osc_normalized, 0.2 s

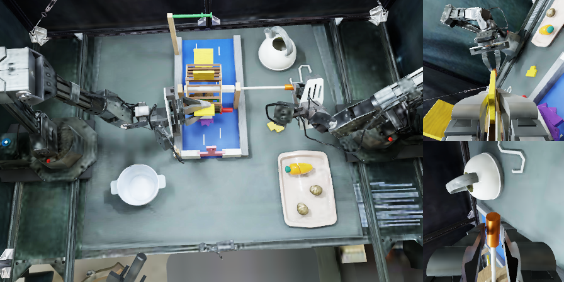R 111 -231 124, 79 25 -56, -58 4 -81, 16. L 50 26 159, 5 -100 -3, -41 1 -91, 6. Camera -316 27 970, 32 -1 -95, -6 -100 -1

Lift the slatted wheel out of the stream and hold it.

[0.002, -0.057, 0.000, 0.000, 0.000, 0.000, 0.98, 0.000, 0.000, 0.000, 0.000, 0.000, 0.000, 1.00]
